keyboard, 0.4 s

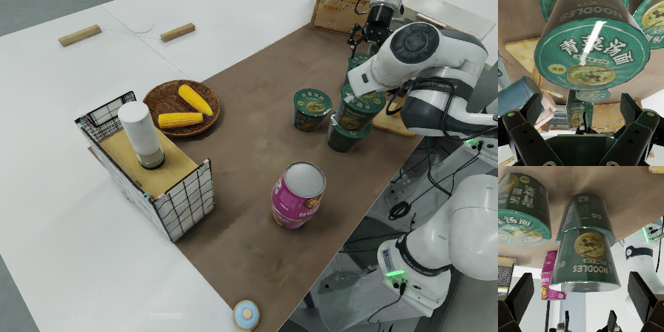R 427 533 787, -20 71 -68, 96 0 -28, 88. L 401 502 625, 31 75 59, -88 -1 47, 88. Camera 755, 6 83 55, 100 -7 0

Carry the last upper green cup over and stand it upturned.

R> d64 r10 w79 i2 e12 l1 L> d46 r3 w103 i2 e12 l1 x1
